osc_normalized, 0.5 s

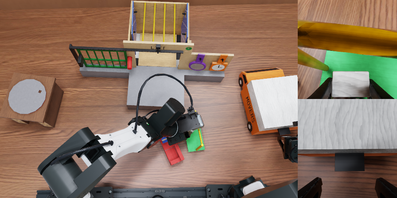R 166 -411 106, 53 5 -85, 10 -100 0, 60. L 222 -102 38, 16 -65 -74, -97 -24 1, 34. Camera 32 31 893, 33 0 -94, -2 -100 0

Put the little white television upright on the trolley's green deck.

[0.000, 0.000, 0.000, 0.000, 0.000, 0.000, -0.28, 0.000, 0.000, 0.004, 0.000, 0.000, 0.000, 0.38]
